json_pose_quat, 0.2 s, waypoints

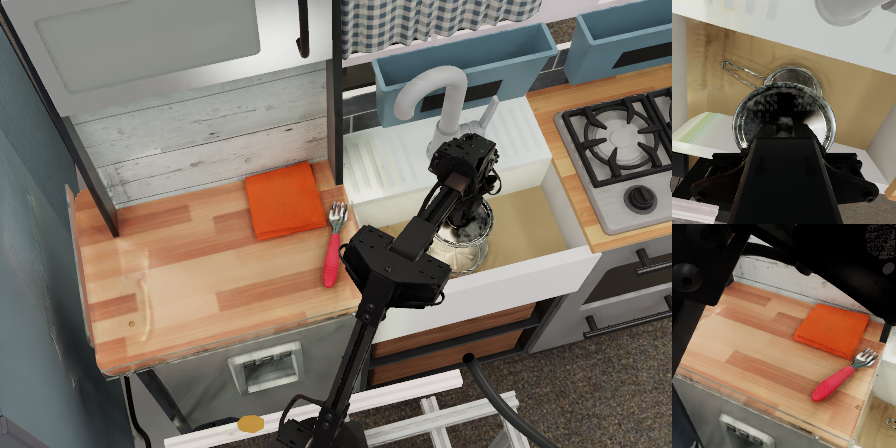R 294 -271 42, -2 2 -100, 26 -96 -2, 15. Camera -194 28 1100, 43 -11 -90, -24 -97 0
{"arm": {"position": [0.294, -0.271, 0.042], "rotation": [0.010, -0.991, -0.133, 0.007], "gripper": 0.015}}

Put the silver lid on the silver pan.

{"arm": {"position": [0.293, -0.278, 0.006], "rotation": [0.005, -0.991, -0.133, 0.004], "gripper": 0.000}}
